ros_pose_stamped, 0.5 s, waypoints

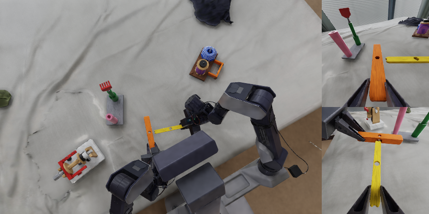R 281 -122 75, 11 52 -85, 97 -24 -2, 17. L 274 45 87, 73 -17 -66, -30 -95 -10, 26. Camera 222 29 1070, 19 -11 -98, -50 -87 0
right_pose: {position: {x: 0.2812, y: -0.1217, z: 0.0751}, orientation: {x: -0.760, y: -0.590, z: -0.211, w: 0.176}}
right_gripper: {position: 0.0172}
left_pose: {position: {x: 0.2740, y: 0.0451, z: 0.0866}, orientation: {x: 0.897, y: -0.160, z: 0.412, w: 0.020}}
left_gripper: {position: 0.0259}

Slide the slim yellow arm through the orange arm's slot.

right_pose: {position: {x: 0.2839, y: -0.1209, z: 0.0731}, orientation: {x: -0.765, y: -0.586, z: -0.210, w: 0.165}}
right_gripper: {position: 0.0000}
left_pose: {position: {x: 0.2743, y: 0.0459, z: 0.0861}, orientation: {x: 0.897, y: -0.163, z: 0.410, w: 0.021}}
left_gripper: {position: 0.0000}
